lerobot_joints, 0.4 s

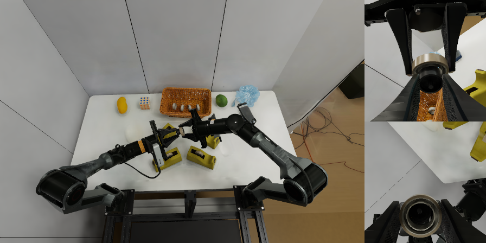R joints 33 71 -50 61 41 44, 222 -11 282, 22 82 -53, -66 -28 -70, 40. L joints -27 75 -20 49 -59 15, 211 27 279, 39 -92 -3, -65 -25 -72, 23. Camera -154 -1 974, 52 0 -86, -4 -100 -2
{"right_j1.pos": 33.4, "right_j2.pos": 71.5, "right_j3.pos": -50.1, "right_j4.pos": 60.9, "right_j5.pos": 41.4, "right_j6.pos": 43.7, "right_grip.pos": 40, "left_j1.pos": -26.9, "left_j2.pos": 75.2, "left_j3.pos": -19.6, "left_j4.pos": 49.1, "left_j5.pos": -59.3, "left_j6.pos": 14.7, "left_grip.pos": 23}

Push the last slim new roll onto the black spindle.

{"right_j1.pos": 30.2, "right_j2.pos": 75.8, "right_j3.pos": -49.9, "right_j4.pos": 70.5, "right_j5.pos": 47.4, "right_j6.pos": 32.4, "right_grip.pos": 30, "left_j1.pos": -26.9, "left_j2.pos": 75.2, "left_j3.pos": -19.5, "left_j4.pos": 48.9, "left_j5.pos": -59.3, "left_j6.pos": 14.8, "left_grip.pos": 0}
